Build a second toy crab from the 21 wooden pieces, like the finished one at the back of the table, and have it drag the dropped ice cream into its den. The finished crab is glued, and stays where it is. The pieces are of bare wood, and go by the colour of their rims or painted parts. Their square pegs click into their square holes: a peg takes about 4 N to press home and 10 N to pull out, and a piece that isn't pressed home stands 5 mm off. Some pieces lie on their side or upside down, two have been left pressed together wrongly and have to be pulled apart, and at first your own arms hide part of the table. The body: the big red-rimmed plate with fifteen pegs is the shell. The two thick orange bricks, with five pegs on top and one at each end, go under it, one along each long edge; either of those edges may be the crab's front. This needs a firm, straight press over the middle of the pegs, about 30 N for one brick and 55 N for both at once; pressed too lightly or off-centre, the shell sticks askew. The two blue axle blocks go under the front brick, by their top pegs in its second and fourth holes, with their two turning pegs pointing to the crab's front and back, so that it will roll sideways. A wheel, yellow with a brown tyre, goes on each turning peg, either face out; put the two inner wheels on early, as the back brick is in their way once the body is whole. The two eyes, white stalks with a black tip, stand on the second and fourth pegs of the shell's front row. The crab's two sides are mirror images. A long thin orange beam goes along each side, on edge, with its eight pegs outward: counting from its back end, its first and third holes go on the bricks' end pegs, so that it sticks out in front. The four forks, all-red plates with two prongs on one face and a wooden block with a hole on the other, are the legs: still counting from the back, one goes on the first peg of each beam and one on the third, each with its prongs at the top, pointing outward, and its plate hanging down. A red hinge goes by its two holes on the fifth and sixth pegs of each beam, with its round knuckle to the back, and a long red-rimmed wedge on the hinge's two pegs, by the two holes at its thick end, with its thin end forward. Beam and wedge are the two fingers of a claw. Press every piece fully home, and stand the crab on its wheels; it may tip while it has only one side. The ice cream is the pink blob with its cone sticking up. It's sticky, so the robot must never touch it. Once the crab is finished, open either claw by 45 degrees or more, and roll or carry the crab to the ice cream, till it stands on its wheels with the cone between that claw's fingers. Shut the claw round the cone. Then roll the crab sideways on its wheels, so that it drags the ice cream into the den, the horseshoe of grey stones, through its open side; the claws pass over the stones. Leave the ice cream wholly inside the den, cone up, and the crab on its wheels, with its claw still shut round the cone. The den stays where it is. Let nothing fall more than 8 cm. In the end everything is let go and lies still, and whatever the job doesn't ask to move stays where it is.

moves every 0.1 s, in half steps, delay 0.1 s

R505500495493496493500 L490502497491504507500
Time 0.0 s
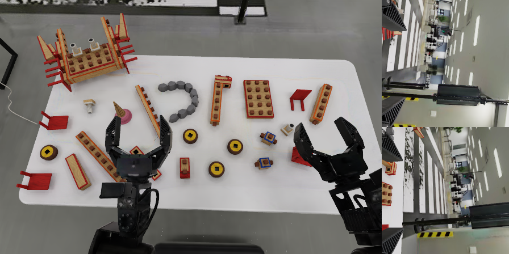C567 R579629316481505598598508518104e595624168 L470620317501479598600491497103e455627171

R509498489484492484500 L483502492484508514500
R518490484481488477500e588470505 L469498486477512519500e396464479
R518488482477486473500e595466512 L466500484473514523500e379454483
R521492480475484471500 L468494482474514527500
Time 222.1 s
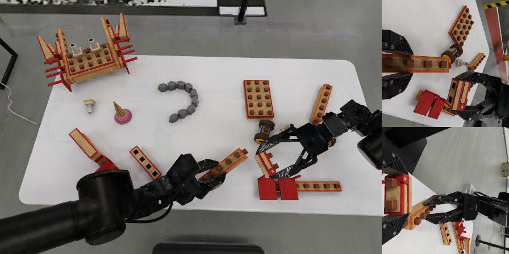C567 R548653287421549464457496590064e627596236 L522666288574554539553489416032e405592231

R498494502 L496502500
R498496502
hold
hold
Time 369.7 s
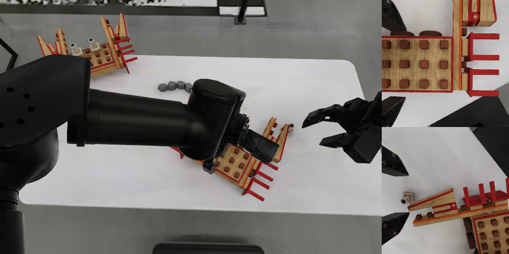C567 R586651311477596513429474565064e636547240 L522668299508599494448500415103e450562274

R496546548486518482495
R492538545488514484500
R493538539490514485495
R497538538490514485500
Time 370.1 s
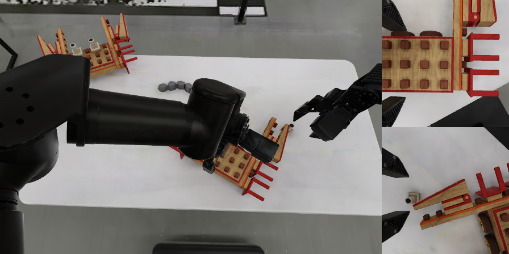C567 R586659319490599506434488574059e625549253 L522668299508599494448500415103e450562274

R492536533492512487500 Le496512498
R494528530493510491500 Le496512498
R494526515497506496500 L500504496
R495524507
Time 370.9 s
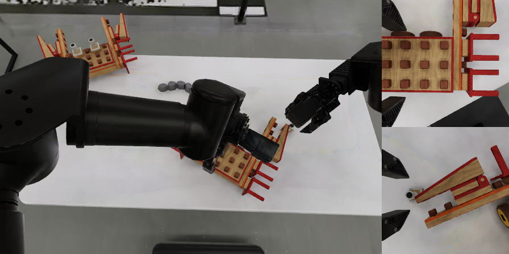C567 R586669326499600501440499580056e614557262 L522668299508599494448500415103e450563274

R494516501
R496512501
R494506501
R494502501
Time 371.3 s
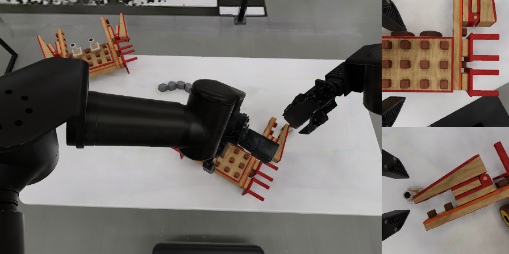C567 R586671326500600500440500580056e613559263 L522668299508599494448500415103e450563274

R494500501
R494500501
R496500501
hold
hold
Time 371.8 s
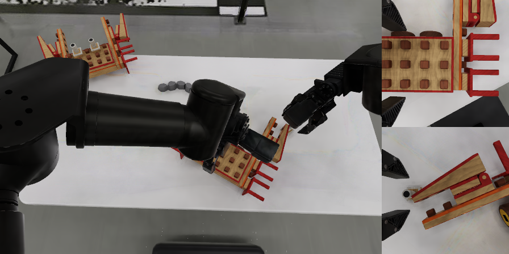C567 R585672326500600500440500580056e613560263 L522668299508599494448500415103e450563274

hold
R498520500500502500500
R500536500500504500500
R500532496
R502526498
R500524500
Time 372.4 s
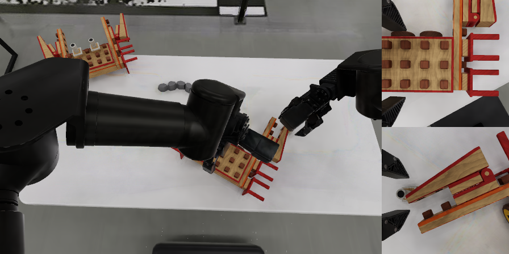C567 R585677326500600501441499581056e611563263 L522668299508599494448500415103e450563274

R500524498
R500518498
R502516500
R502514500
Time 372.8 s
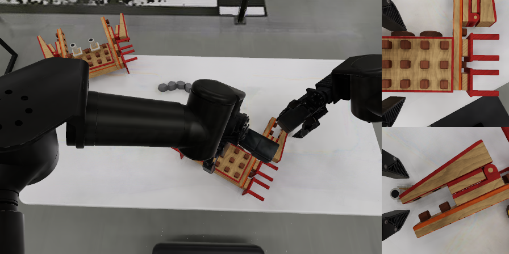C567 R585681326499600500442499581056e609566264 L522668299508599494448500415103e450563274

R502516500
R502516500
R500510498
R500504498498500498460
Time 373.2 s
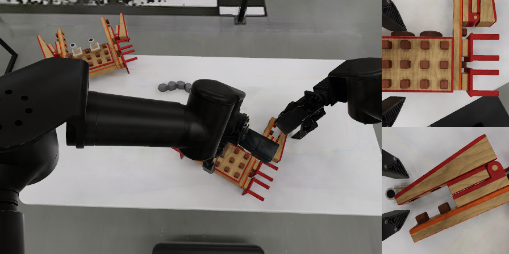C567 R585684326500600500442499581056e608568264 L522668299508599494448500415103e450563274

R502500500500500498460
R502500500500500500460
R502500500500500500470
R504500500500502500470
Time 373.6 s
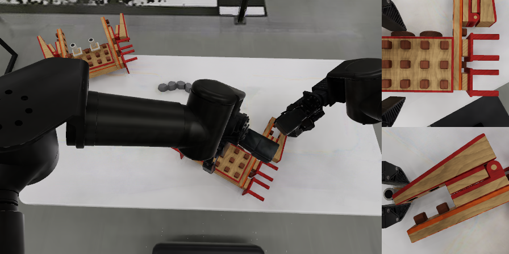C567 R585684326500600500441500581031e608568264 L522668299508599494448500415103e450563274

R502500500500502500470
hold
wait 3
R500460500 L486480500
R500418500 L470458500
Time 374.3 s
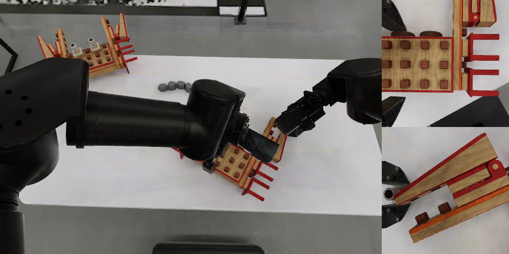C567 R585683326500600500442500581031e609567264 L521667298508599494448499415103e448563273

R495406505 L449462508
R490418503502496500490 L436480508
R486426496 L425494505
R492446501 L447496501
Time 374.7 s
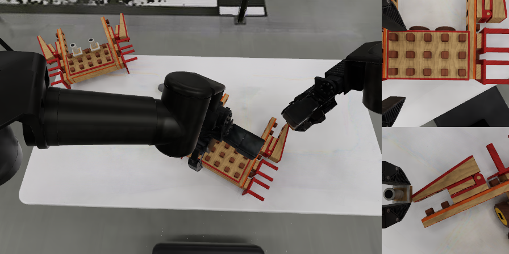C567 R584667325500600499441501581031e614557262 L511662299509599494448500415103e439559271

R471468490502492500490e511486493 L447494503
R449482475500488500490e506492497 L437492502
R432484467500484502490 L423492506
R452488478502488500490 L447496501
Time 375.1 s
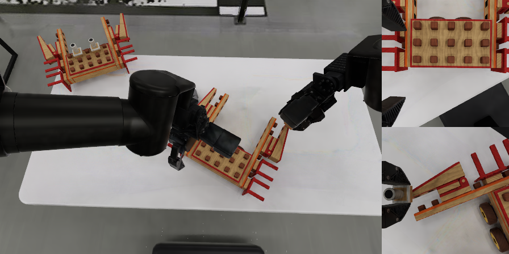C567 R577661322500600500437500577031e615553261 L498661300509599494448500415103e429556267

R452488480502488500490 L447496503
R443488475500486500490 L437494502
R431486469500484500490 L423492506
R452490478502488500490 L447494503e472484478
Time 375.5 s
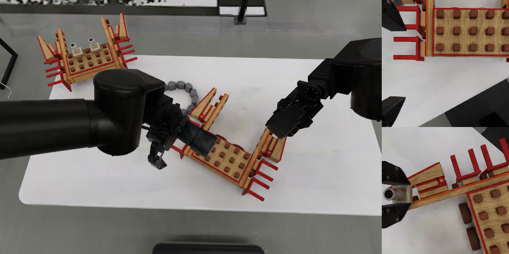C567 R566659316500600500430500572031e614550262 L486660300509599494448500415103e421554261

R452490478502488500490 L459496503e480484483
R445490475500486500490 L457494505
R431488469500484500490 L447494505
R452490478502490500490e489504507 L463496505
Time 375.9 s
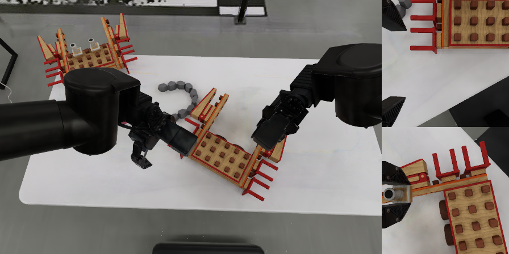C567 R556657311500600500424500565031e611549263 L477659300509599494447499415103e416552257

R451490476500488500490e487506506 L483498504
R447494475500488500490 L498498502
R443494475500486500490
R456494478500488500490
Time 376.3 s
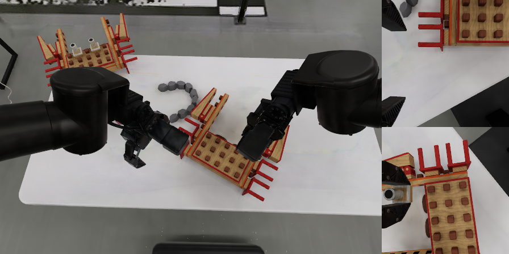C567 R545655306500600500419500559031e607549265 L474659301509599494448499415103e413552255

R471496486502492500490
R477502489
R479506491500496500490
R479506491500494500490
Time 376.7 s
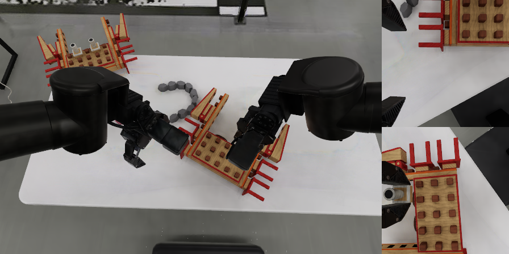C567 R540655303500600500416500555031e604549266 L474659301508599494448500415103e413552255

R485506494
R486506496500496500490
R485506494
R486504496502496500490
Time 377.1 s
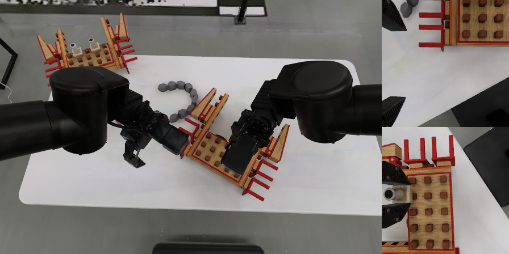C567 R536656301500600500415500553031e602549267 L473659301508599494448500415103e413552255

R487504494
R492504497
R496502500
hold
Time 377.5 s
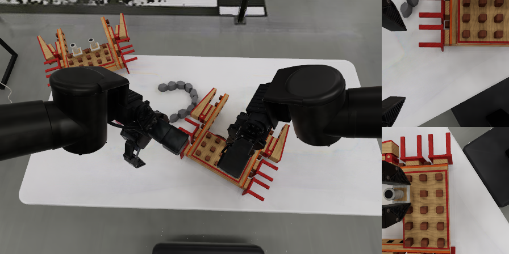C567 R535657300500600500414500552031e600550268 L474659301508599494448500415103e413552255

hold
R498504500
R499510496502498498490
R501512494
R503510494
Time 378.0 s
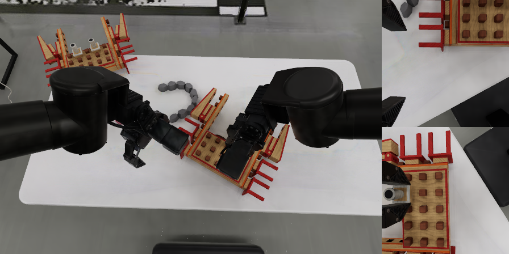C567 R534658300500600501414499551031e600550268 L474659301508599494448500415103e413552255

R502508500
R502508500
R502508502
R502510500
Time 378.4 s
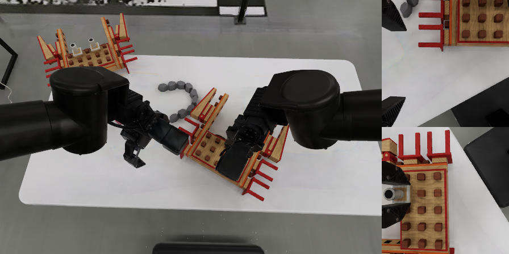C567 R534659300500600501414500551031e600551268 L474659301508599494448500415103e413552255

R502508498
R502504498
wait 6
R500506500
R500512498
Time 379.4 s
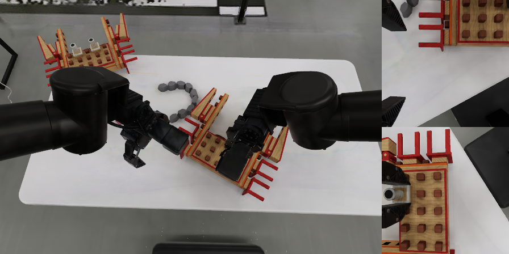C567 R534660300501600501414500551031e599551268 L474659301508599494448500415103e413552255

R501516494
R505518491498500498490
R505512491
R505512491
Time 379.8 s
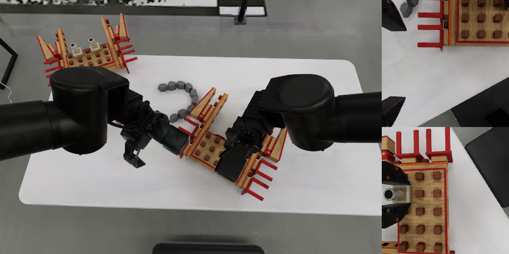C567 R534662300500600502414499551031e599552268 L474659301508599494448500415103e413552255

R503504494
R502496500498500498490
R502498500500502500514
R500498500500502500507
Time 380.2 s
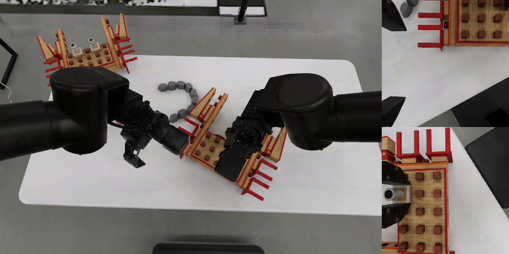C567 R534662300501600502414500550031e598552269 L474659301508599494448500415103e413552255

R500498500500500500505
hold
hold
hold
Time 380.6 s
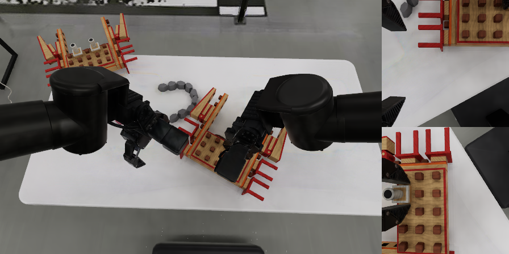C567 R534662300501600501414500550037e599551268 L474659301508599494448500415103e413552255

R500464500
R500432500
R495446505
R496480503e508498497
Re506508499
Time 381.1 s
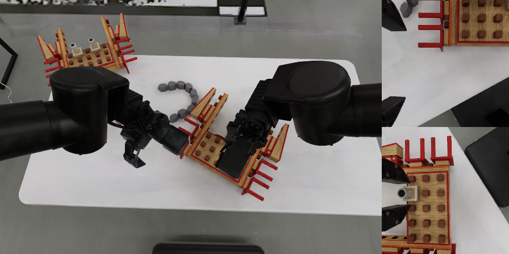C567 R534653300501600502414500551037e600547267 L474659301508599494448500415103e413552255

hold
hold
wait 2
L474498517511508505493
L449496534523518509493
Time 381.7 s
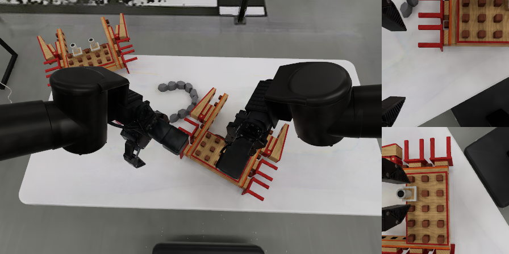C567 R534653300501600502414500551037e601548267 L473659302507600496447501415103e413552255

L439496539525522509486
L439496537525522509489
L459498523517512506493
L459498521517512506490
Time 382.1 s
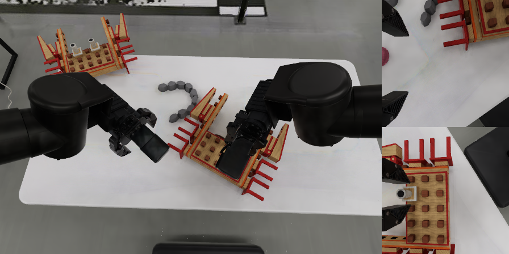C567 R534653300501600502414500551037e601548267 L461658310501599513435511425090e408550250

L449496534523520507492
L457498523515514506494
L455498525517514506491
L447494538525520507493
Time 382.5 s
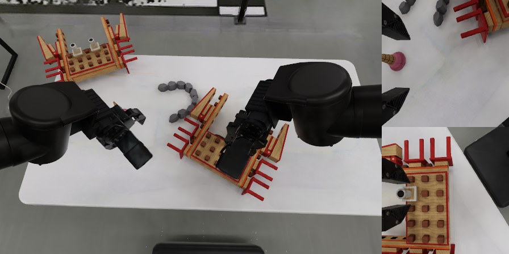C567 R534653300501600502414500551037e601548267 L453657316499596527426517435081e404550245

L455500521515512506494
L457498523515512508500
L447494536523518511500
L455500525517512508500
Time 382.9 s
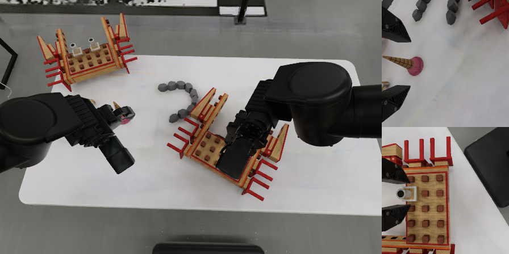C567 R534653300501600502414500551037e601548267 L444656322498591541417521448075e401551240

L455500523515512510487
L447494536523518513487
L453498524517510510490
L453502522515510512493
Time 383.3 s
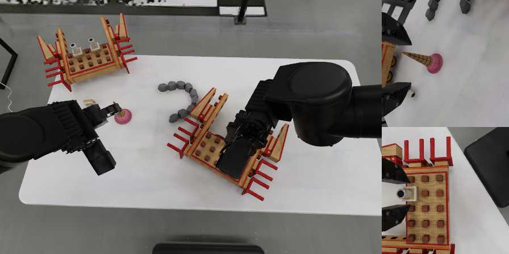C567 R534653300501600502414500551037e601548267 L434655328496584554411521461064e398552236

L447498536522516515500
L453502522515510512500
L455518519515508512500
L452528530520512515500
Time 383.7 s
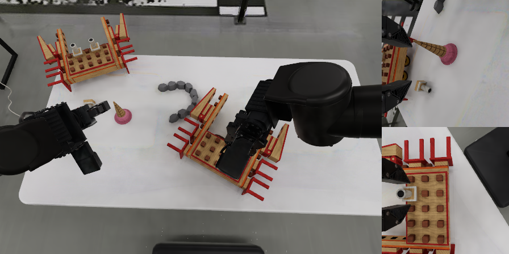C567 R534653300501600502414500551037e601548267 L426654335494576565406517472059e397554234

L454538516512510514500
L460546513510508513495
L461554521514508514495
L458566513512508516500
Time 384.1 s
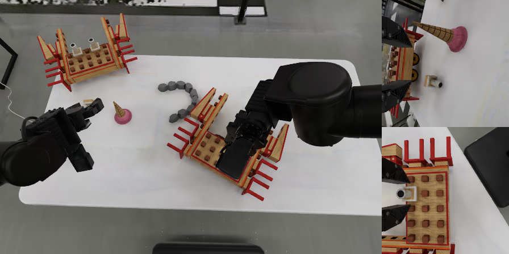C567 R534653300501600502414500551037e601548267 L418660341493566575403511481057e399557237

L467554506507506511500
L473542505505504509500
L477534509507504509500
L483530508507504507500
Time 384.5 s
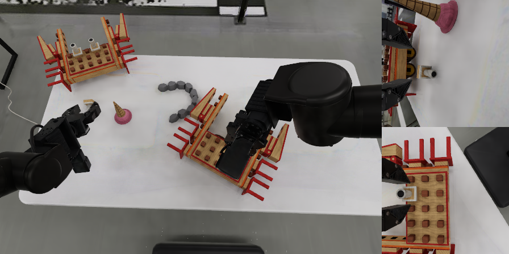C567 R534653300501600502414500551037e601548267 L412669344491560579401505485055e402563242

L485526504505504507500
L487522504503502504500
L491518505501502504500
L492514503501502504500
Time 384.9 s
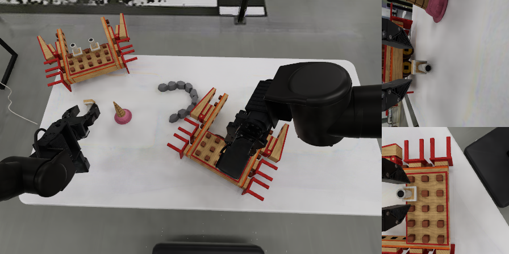C567 R534653300501600502414500551037e601548267 L409674345491557582401502487055e405568245

L494512503504502502500
L492514503504502502500
L494516503
L496510501
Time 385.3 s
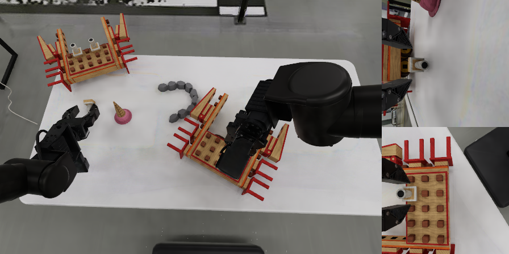C567 R534653300501600502414500551037e601548267 L407676346491555583401500489055e406571246

hold
hold
hold
L499508510
L498512518
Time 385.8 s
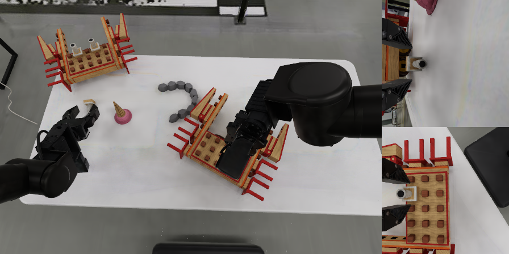C567 R534653300501600502414500551037e601548267 L407677347490555583401500489055e407572247

L498514520502500502500
L496512514
L499512512
L497508512
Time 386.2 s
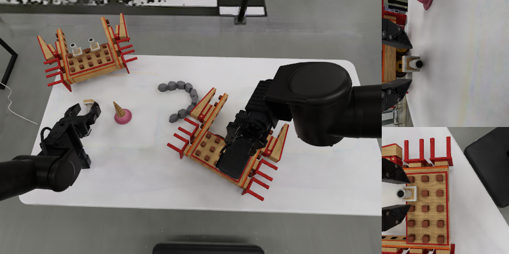C567 R534653300501600502414500551037e601548267 L407679350490554583401499489055e410575249

L499508510
L497510510
L499510508
L500506504500498500460
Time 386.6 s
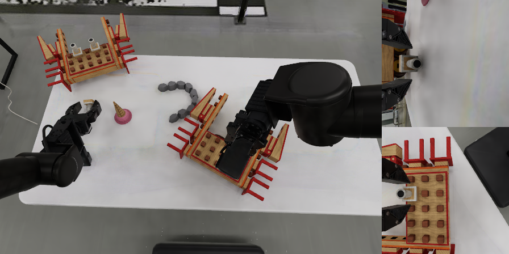C567 R534653300501600502414500551037e601548267 L406680353490554584401499489055e411577250

L500502500500498500460
L500500500500500500460
L500500500498500500470
L500500500498500500470
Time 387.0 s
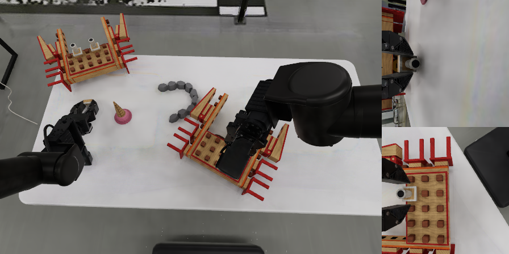C567 R534653300501600502414500551037e601548267 L406681353490554583401499488031e412577251

L500500500500500500470
hold
hold
hold
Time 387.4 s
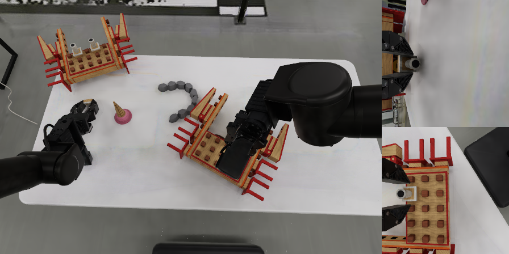C567 R534653300501600502414500551037e602548267 L406681353490554583401499488031e411576250

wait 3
R514486488 L509474495496500498490
R528474473 L519446492493498493490
R534466468 L524422499493498491490
R521480478 L520446502497500494490
R528502473 L522450499497498492490
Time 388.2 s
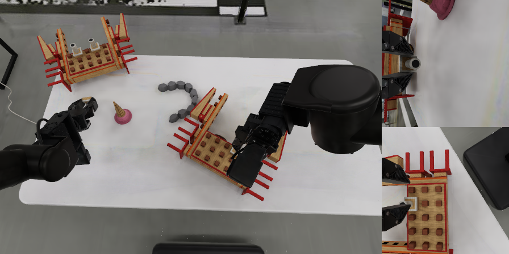C567 R538648295501600502414500551037e607545264 L410672351491559580401503487031e407567248

R541520459 L530446488491498489490
R551528450 L539428495492498487490
R535520462 L528444500495498491490
R533524466 L529446498493498491490
